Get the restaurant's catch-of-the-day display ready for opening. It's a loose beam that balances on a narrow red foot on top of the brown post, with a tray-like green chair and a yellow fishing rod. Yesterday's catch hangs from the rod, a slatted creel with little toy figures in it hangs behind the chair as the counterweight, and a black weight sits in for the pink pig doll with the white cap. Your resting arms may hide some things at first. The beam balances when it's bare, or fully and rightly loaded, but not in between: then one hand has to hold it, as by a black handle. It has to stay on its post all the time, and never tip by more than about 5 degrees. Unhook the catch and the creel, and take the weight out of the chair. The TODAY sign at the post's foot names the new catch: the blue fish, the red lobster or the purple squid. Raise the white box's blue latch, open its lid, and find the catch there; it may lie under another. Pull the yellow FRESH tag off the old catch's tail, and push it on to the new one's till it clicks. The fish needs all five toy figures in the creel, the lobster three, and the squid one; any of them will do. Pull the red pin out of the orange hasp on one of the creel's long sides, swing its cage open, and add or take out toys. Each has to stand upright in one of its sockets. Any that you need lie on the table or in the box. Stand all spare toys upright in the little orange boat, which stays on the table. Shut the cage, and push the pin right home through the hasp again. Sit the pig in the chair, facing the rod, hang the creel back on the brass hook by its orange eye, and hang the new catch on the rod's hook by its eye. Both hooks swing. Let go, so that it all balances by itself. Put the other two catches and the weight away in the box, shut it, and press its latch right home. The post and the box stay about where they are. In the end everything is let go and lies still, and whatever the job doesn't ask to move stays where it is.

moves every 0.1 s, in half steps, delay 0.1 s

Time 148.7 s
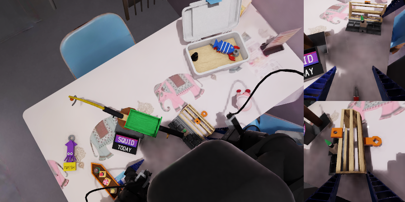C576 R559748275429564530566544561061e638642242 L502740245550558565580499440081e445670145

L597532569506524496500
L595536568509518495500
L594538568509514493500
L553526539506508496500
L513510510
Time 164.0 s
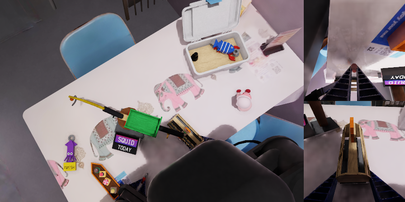C576 R544747267442550564574500567064e610653195 L491750228534583545418503558012e474672135

L588492615493526491490
L584500607493514501490e531580627
L591496607505514504490e538556610
L586498608514516508490
L567512574512512507490
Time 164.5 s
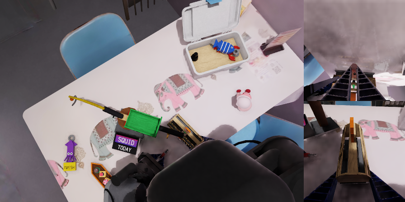C576 R544747267442550564574500567064e610653195 L512750255542583535430506571012e476691162

L551520544509508504490
L524518516506504502490e480504518
L509504506e473502509
hold
hold
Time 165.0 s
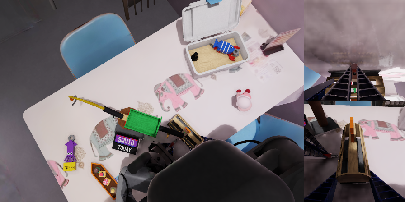C576 R544747267442550564574500567064e610653195 L520753263542582538433500574012e476694171

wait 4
L505496504498498499490
L509494506
L509494506e475502514
L505498504e462500513
hold
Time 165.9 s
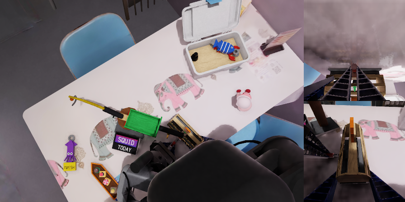C576 R544747267442550564574500567064e610653195 L522752264542582538432501573012e475694172

L504500501
L504500501
L505500504e475500514
L506500507e469500518
L504500506
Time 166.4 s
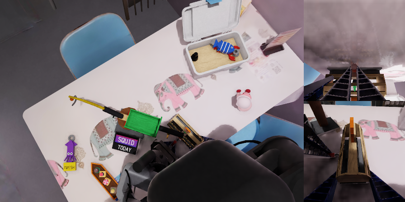C576 R544747267442550564574500567064e610653195 L523752265542582538432501573012e471694174

L503500503
hold
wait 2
L507500505
L511500511
L513500512
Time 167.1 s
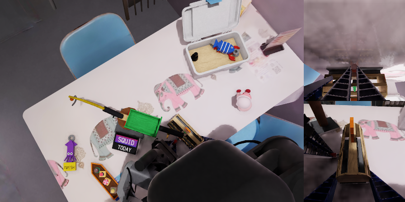C576 R544747267442550564574500567064e610653195 L524752266542582538432500574012e469694176

L511500511e487500523
L512500513e481500525
L512500513
L508500507
R495500496 L503498503
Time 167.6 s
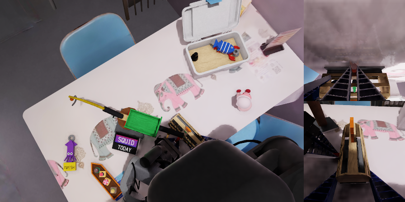C576 R545747267442551564574500567064e610653195 L527752269542583538433501574012e468694181

R493500495 L503498503
R495500496 L503498503
R495500496 L503498503
R493498495 L503498503
R493498495 L503498503
R495498496 L503498503
R495498496 L503498503
R493498495 L503498503
R493498495 L503498503
R495498496 L503498503
R495498496 L503498503
R493498495 L503498503500500500516
R493498495 L503498503500500500516
R495498496 L501498503500500500512
hold
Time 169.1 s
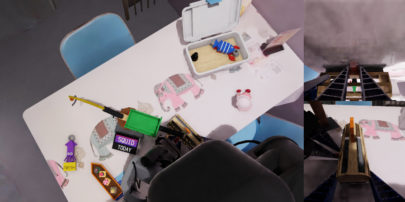C576 R543747266442551564574501567064e610653195 L527752269542583538433500574026e468694181

hold
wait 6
L486492488
L470486473
L464484466
L466484467
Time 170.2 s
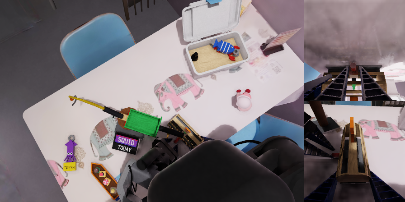C576 R544747267442550564574500567064e610653195 L523750266541583537432500574026e464693178

L445456465496502499518
L422430462490504498518
L408414478493508501510
L405414484494512504500
L405414490496518509500
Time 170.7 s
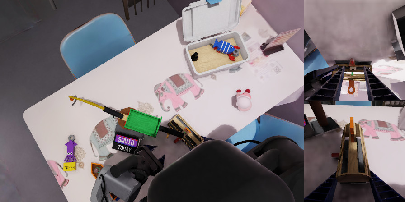C576 R544747267442550564574500567064e610653195 L505737256544585529436507577044e449688175

L403414494497524514500
L405412505497532518500e419448573
L405412516497538523500
L410410531497544529500
L415408541496546533500
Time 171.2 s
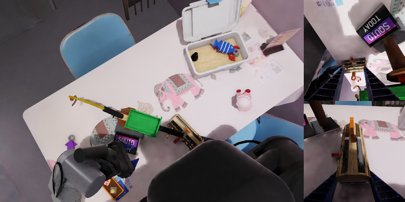C576 R544747267442550564574500567064e610653195 L482715255536592512460504592044e430673192

L432408563493550538500e458376647
L444412577492552542500e472336650
L458426595491554539500
L470442608493550534500
L472478614503550519500
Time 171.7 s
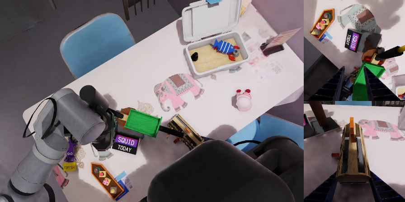C576 R544747267442550564574500567064e610653195 L467694274505600495506505600044e424644226

L462508616514552503500e529452540
L474514565509528499500e511476515
L487504516
hold
hold
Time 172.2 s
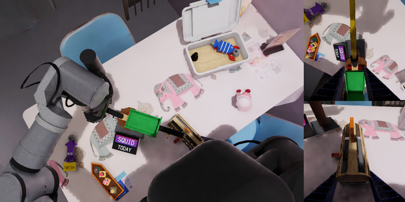C576 R544747267442550564574500567064e610653195 L462693291500600500534500594044e430634236

hold
L501520498
L500540500
L503552499
L502550501e497500497
L500530500499498497463e496490499
L494508500500498500463
